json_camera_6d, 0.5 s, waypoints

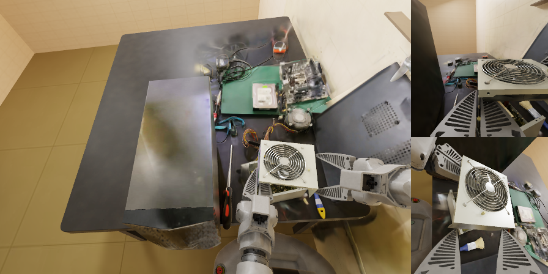R 320 103 618, -30 4 95, 12 -99 7, 89. L 160 111 660, 21 -62 75, 98 11 -18, 4. Camera 768, -10 -55 -83
{"right": {"position": [0.320, 0.103, 0.618], "rotation": [-0.947, -0.132, -0.294, 0.115, -0.991, 0.073], "gripper": 0.089}, "left": {"position": [0.160, 0.111, 0.660], "rotation": [-0.027, -0.773, -0.634, 0.977, 0.114, -0.182], "gripper": 0.004}}

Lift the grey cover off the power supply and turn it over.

{"right": {"position": [0.320, 0.106, 0.616], "rotation": [-0.942, -0.129, -0.311, 0.111, -0.991, 0.074], "gripper": 0.089}, "left": {"position": [0.158, 0.113, 0.661], "rotation": [-0.030, -0.778, -0.627, 0.973, 0.120, -0.196], "gripper": 0.000}}
